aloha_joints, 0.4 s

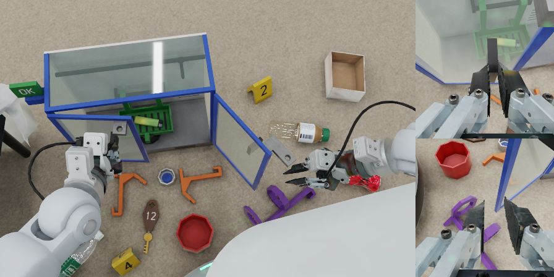R joints -22 13 -56 104 36 5 -26, 307 -181 216, 19 70 -69, 96 -27 -1, 21. L joints 36 -29 28 -114 -73 23 -33, 475 195 254, 66 -21 -72, -29 -96 1, 10. Camera 103 66 1172, 34 -9 -94, -25 -97 0
[0.634, -0.507, 0.487, -1.985, -1.282, 0.401, -0.574, 0.10, -0.378, 0.229, -0.979, 1.815, 0.628, 0.093, -0.445, 0.21]

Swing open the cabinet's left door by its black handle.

[0.597, -0.272, 0.553, -1.910, -1.041, 0.293, 0.004, 0.00, -0.550, 0.212, -1.058, 2.070, 0.728, -0.121, 0.109, 0.48]
